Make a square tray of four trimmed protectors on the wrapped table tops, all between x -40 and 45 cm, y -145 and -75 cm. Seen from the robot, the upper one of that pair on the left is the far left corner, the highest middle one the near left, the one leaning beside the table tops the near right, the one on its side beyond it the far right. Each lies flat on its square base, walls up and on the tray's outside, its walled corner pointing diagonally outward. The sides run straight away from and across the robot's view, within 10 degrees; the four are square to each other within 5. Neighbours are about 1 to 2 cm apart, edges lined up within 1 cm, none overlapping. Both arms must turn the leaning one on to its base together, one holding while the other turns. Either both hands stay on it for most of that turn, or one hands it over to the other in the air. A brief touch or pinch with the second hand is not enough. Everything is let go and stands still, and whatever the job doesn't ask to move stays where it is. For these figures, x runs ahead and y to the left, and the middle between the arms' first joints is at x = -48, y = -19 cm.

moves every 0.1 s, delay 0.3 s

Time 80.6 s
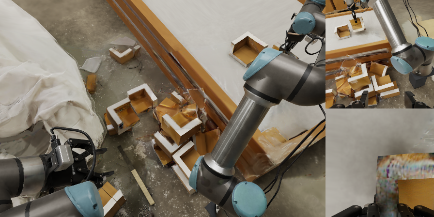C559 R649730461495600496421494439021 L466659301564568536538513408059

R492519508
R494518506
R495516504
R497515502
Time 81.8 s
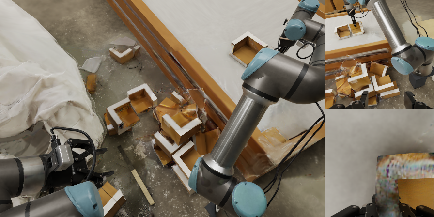C559 R646740465495600496421494439030 L466659301564568536538513408059

R499500500500500500511
R500499500500500500525
R500499500500500500523
R501488500500500500525
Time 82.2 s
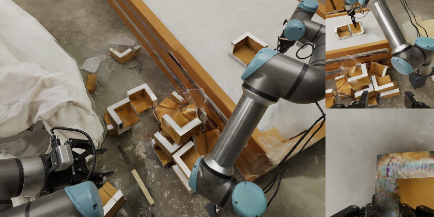C559 R646740465495600496421494439027 L466659301564568536538513408059

R501477501500500500523
R501457501500500500512
R501439501500500499509
R488429493
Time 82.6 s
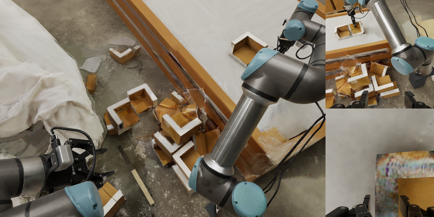C559 R646740464494600496421493439051 L466659301564568536538513408059

R476423485
R477439485
R481457488
R489475492
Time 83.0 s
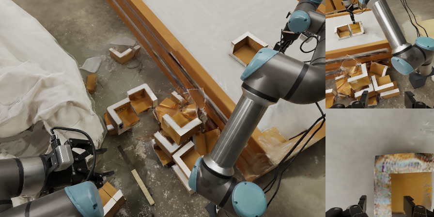C559 R645728464495600496421493439060 L466659301564568536538513408059

R494488495
R498495498
hold
R502503501
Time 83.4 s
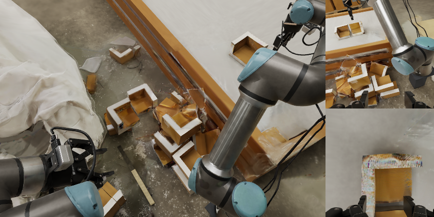C559 R640716461495600496421494439060 L466659301564568536538513408059

R503504502
R503504502
R503504502
R502504501
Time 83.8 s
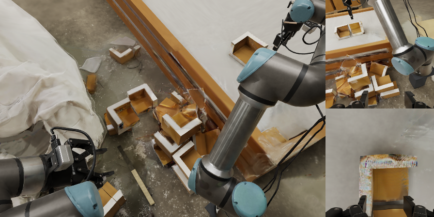C559 R639714460495600496421494439060 L466659301564568536538513408059

R502502501
hold
hold
hold
hold
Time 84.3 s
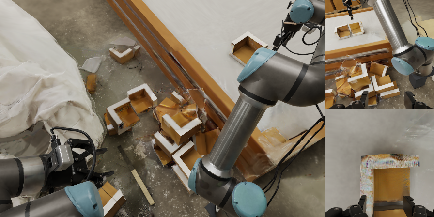C559 R640716461495600496421494439060 L466659301564568536538513408059

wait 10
R492501500
R471503500
R438507499499500501500
R399511495
R361517485498500502500
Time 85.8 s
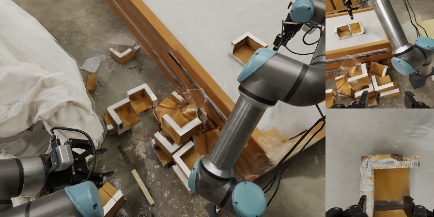C559 R639715461495600496421494439060 L466659301564568536538513408059

R382514485
R359519471498499501500
R395515475
R370520457497499501500
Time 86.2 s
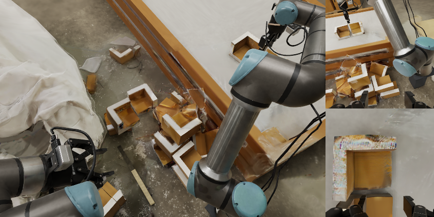C559 R614718459494600495421492439060 L466659301564568536538513408059

R401516464
R374522443497499501500
R403518453
R379524429497499500500
